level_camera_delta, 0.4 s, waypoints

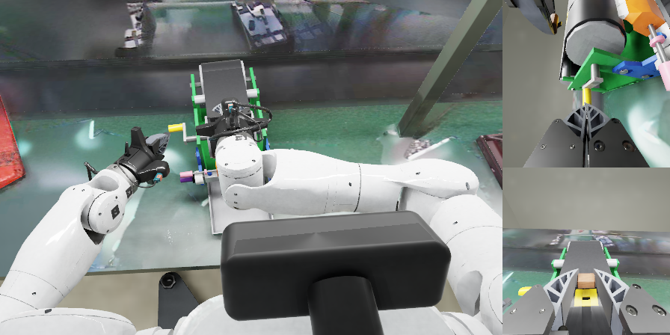R -51 631 517, -13 37 92, 99 0 14, 25. L -207 696 490, 37 33 87, 6 93 -37, 0. Camera 872, 0 87 50, 100 0 0

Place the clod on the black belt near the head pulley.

R500508493499499499475 L500500500500500500500
